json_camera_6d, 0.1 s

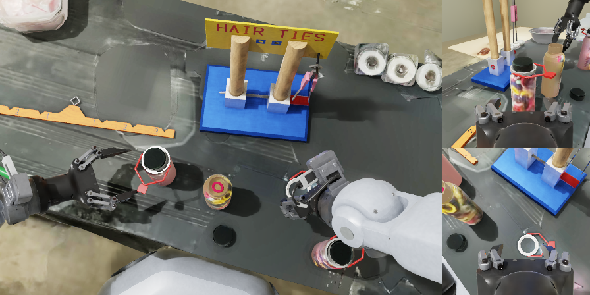R 152 83 1047, -18 -4 98, 84 -53 13, 72. L -169 44 1047, 85 -21 48, 35 92 -20, 80. Camera 1134, 0 -22 -98
{"right": {"position": [0.152, 0.083, 1.047], "rotation": [-0.512, -0.850, -0.129, 0.841, -0.526, 0.127], "gripper": 0.072}, "left": {"position": [-0.169, 0.044, 1.047], "rotation": [0.397, -0.338, -0.854, 0.345, 0.917, -0.202], "gripper": 0.080}}

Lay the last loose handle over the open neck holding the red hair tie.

{"right": {"position": [0.159, 0.087, 1.062], "rotation": [-0.525, -0.841, -0.131, 0.832, -0.539, 0.130], "gripper": 0.073}, "left": {"position": [-0.168, 0.047, 1.047], "rotation": [0.398, -0.337, -0.853, 0.340, 0.918, -0.204], "gripper": 0.081}}
